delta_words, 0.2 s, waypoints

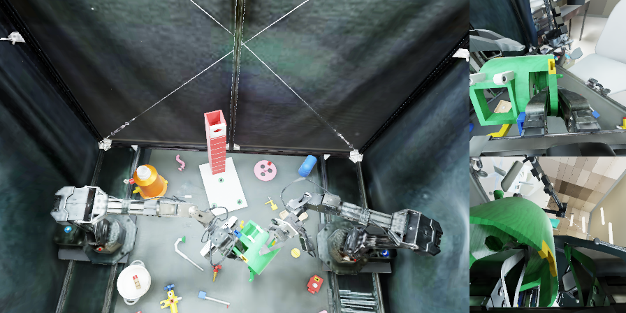R 113 902 132, -69 12 -71, 12 -95 -28, 40. L 60 954 122, 70 42 -58, -68 13 -73, 10. Camera 1226, 4 90 44, 100 -4 0

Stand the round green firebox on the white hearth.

R up 7 tipaway 0 close 26 L up 1 tipaway 0 close 10
